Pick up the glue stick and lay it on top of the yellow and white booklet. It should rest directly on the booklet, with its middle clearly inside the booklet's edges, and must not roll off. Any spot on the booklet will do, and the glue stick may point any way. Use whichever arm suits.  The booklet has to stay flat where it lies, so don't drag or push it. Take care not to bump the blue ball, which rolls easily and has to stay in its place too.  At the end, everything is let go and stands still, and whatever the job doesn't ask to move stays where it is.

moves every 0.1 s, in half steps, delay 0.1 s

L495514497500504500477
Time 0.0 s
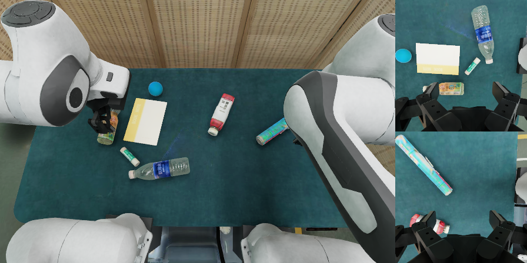C568 R565638306498600500490499401085e555554188 L439638316499600501491501400085e430554197

L492530493500510500477
L485558487500518500480
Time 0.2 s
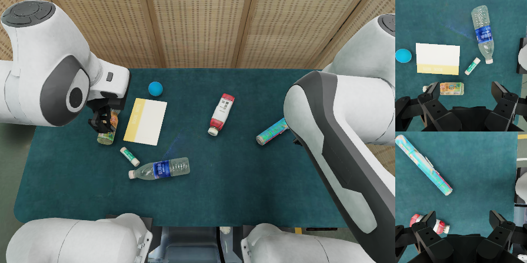C568 R565638306498600500490499401085e555554188 L439638316499600501491501400077e430554197

L476584483500526500489
L471592480500528500500
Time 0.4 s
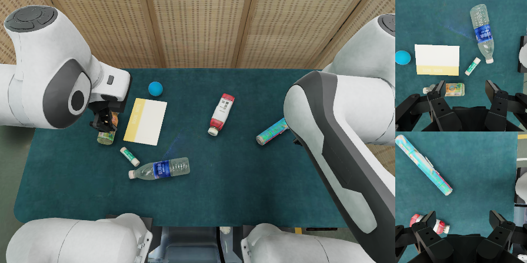C568 R565638306498600500490499401085e555554188 L439641315499600501487501401063e430554197

L471600478500530500500
L472602477500530500500
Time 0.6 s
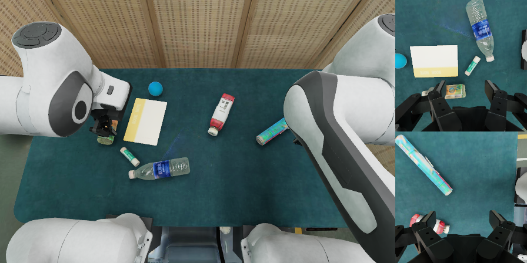C568 R565638306498600500490499401085e555554188 L436647314499600501481501402062e430554197

L475602479500532500500
L475604479498534500500
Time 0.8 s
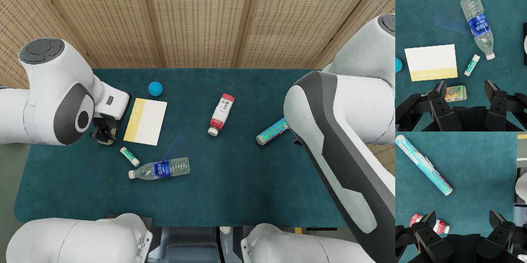C568 R565638306498600500490499401085e555554188 L434654313499600501474501403062e429554198

L477606480498534500500
L480606482498534500500
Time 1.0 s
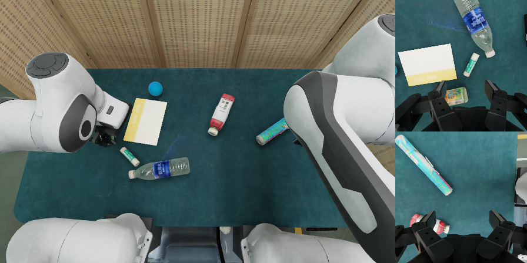C568 R565638306498600500490499401085e555554188 L432661311499600501467501406062e429553200

L482608482498534498500
L482608482498534498500
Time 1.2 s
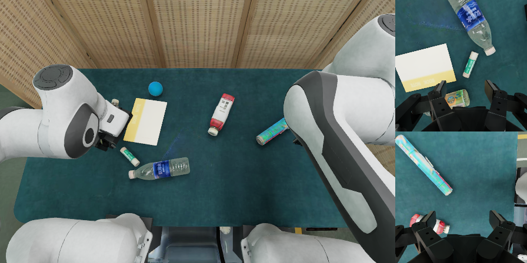C568 R565638306498600500490499401085e555554188 L431668310499600501460501408062e428552203

L482608483498534498500
L484606485498532500500
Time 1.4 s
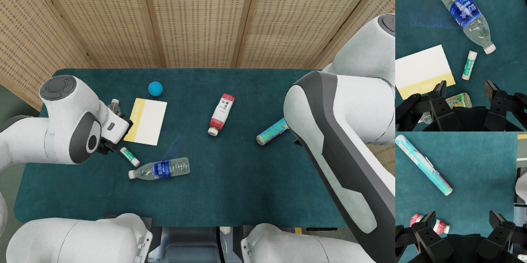C568 R565638306498600500490499401085e555554188 L429675309500600501453501412062e428550207

L487600487496530501500
L492590490496528501500
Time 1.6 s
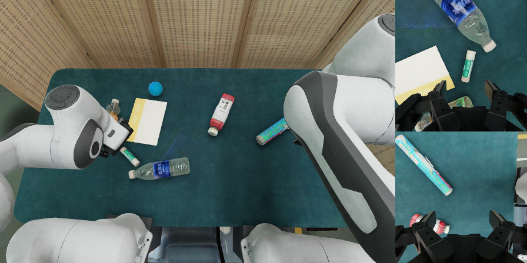C568 R565638306498600500490499401085e555554188 L428682308500600502447502415062e428549213

L492578492496524501500
L494562493496520501500
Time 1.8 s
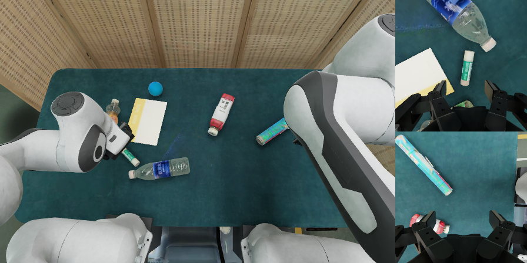C568 R565638306498600500490499401085e555554188 L428687307500600501442501419062e428547220

L495552495498516500500
L497544497498514500500
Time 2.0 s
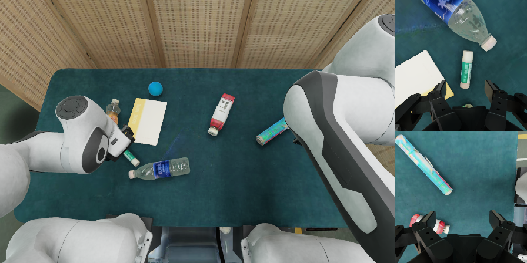C568 R565638306498600500490499401085e555554188 L427691307500600501439501421062e428546226

L497538497498512500500
L497536495498512500500
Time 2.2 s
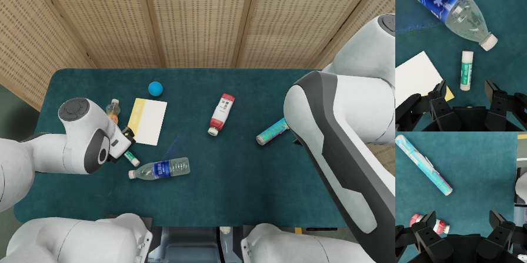C568 R565638306498600500490499401085e555554188 L427694307500600501437501423062e428546230

L497532497498510500500
L497532497498510500500
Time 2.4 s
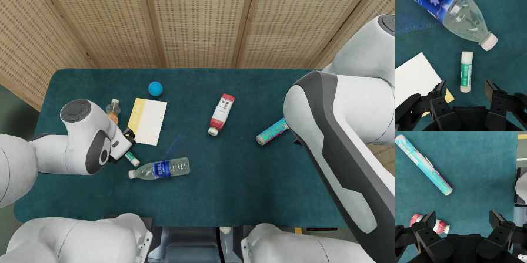C568 R565638306498600500490499401085e555554188 L427696307500600500435500424062e428546233

L497532497498510500500
L498526498500510500500
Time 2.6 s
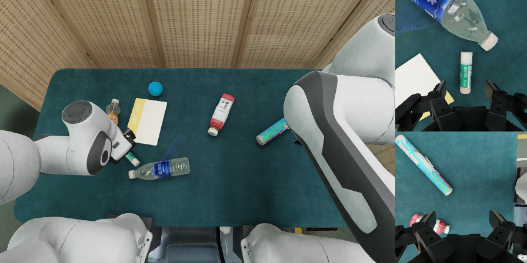C568 R565638306498600500490499401085e555554188 L427697307500600500434500425062e428546235

L498520498500508500500
L498514498
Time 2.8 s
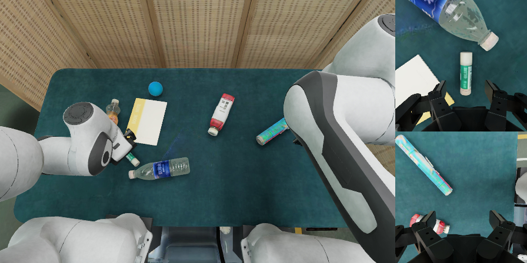C568 R565638306498600500490499401085e555554188 L427698307500600500433500426062e428546237

L498510498
L500510498
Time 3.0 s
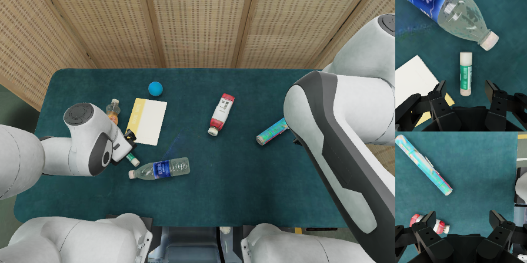C568 R565638306498600500490499401085e555554188 L427699307500600500432500426062e428546238

L500508498
L500506498
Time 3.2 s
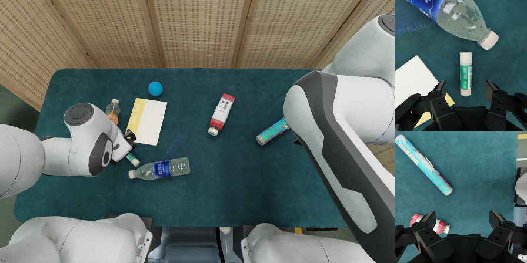C568 R565638306498600500490499401085e555554188 L427699307500600500432501427062e428546239

L500504498
hold
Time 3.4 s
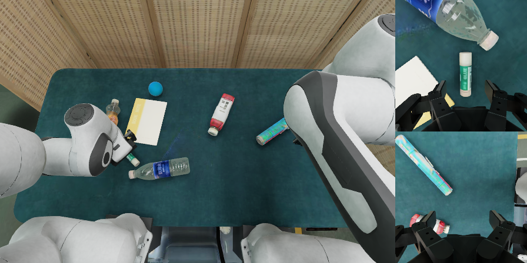C568 R565638306498600500490499401085e555554188 L427700307500600500432500427062e428546239

hold
L500512498
L502520498
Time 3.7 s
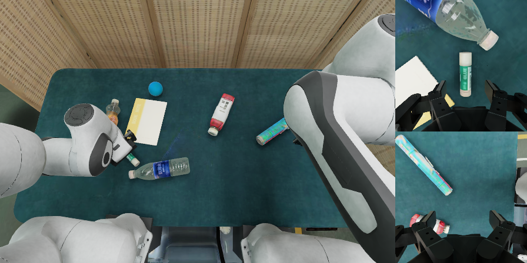C568 R565638306498600500490499401085e555554188 L427700307500600500431501427062e428546240

L503534495
L503542493
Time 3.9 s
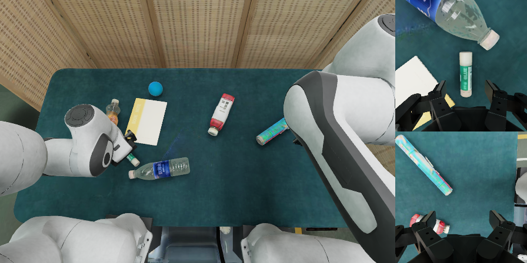C568 R565638306498600500490499401085e555554188 L427701307500600501431501428062e428546241

L502546491
L502542491
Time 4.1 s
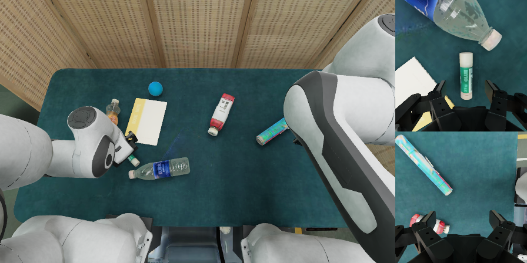C568 R565638306498600500490499401085e555554188 L427703307500600501431501428062e429547244

L500534492
L501528496
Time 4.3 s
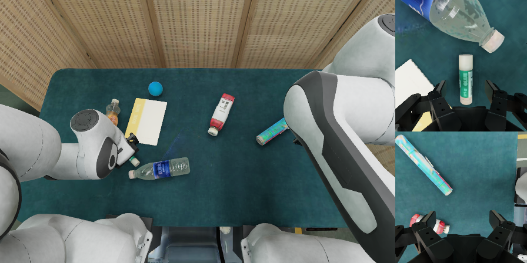C568 R565638306498600500490499401085e555554188 L427706306500600501431501428062e430547249

L500524498
L500522500
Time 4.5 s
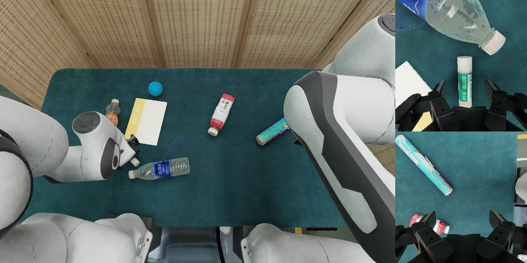C568 R565638306498600500490499401085e555554188 L427708305500600500431501428062e431548253

L502522502
L505522503
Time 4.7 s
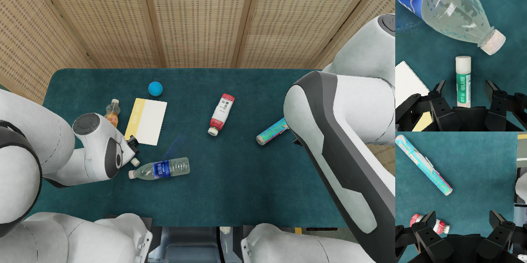C568 R565638306498600500490499401085e555554188 L427710305500600501431501428062e433549256

L503516503
L501510504
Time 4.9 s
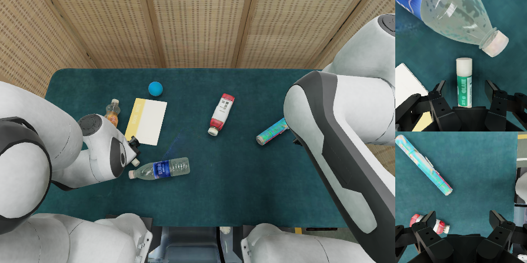C568 R565638306498600500490499401085e555554188 L427711305500600501431501428062e434549258

L499506504
L501502506
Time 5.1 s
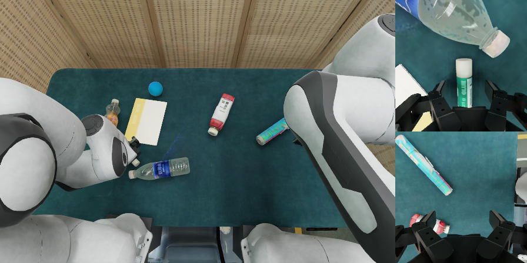C568 R565638306498600500490499401085e555554188 L427712305500600500430500428062e434550260

L501500504
L501500504
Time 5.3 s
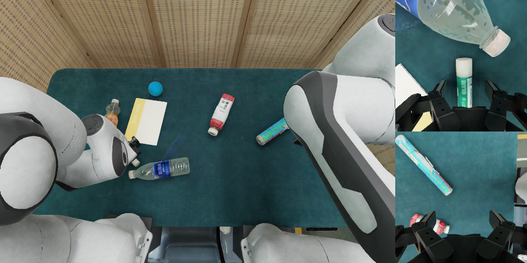C568 R565638306498600500490499401085e555554188 L427712305500600500430500428062e434550260

hold
hold
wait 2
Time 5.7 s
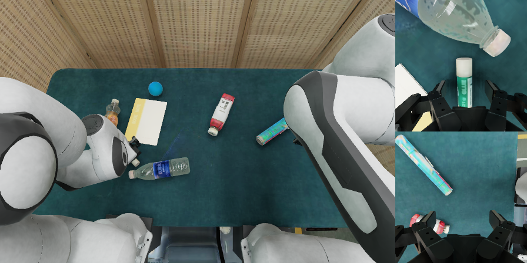C568 R565638306498600500490499401085e555554188 L427712305500600500430500428062e434550260

hold
hold
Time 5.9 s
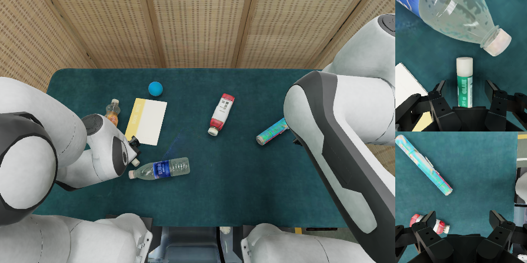C568 R565638306498600500490499401085e555554188 L427712305500600500431500428062e434550260

hold
L502500500498498500460
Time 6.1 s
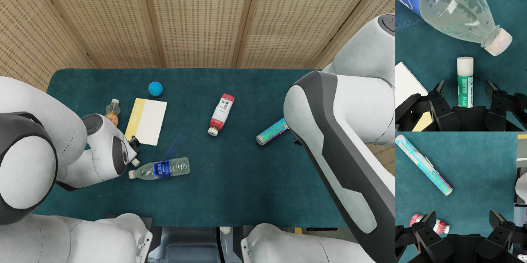C568 R565638306498600500490499401085e555554188 L427712306500600500431500428062e434550260

L502500500498498500460
L502500500498498500460
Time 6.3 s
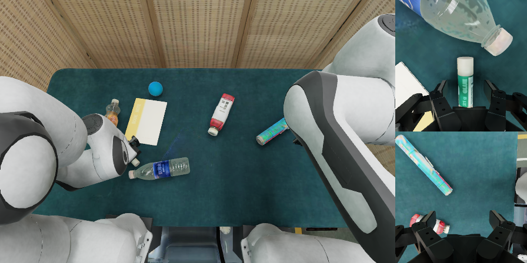C568 R565638306498600500490499401085e555554188 L427712306500600500431500427054e434550260

L503500497498498500460
L503500497498498500460
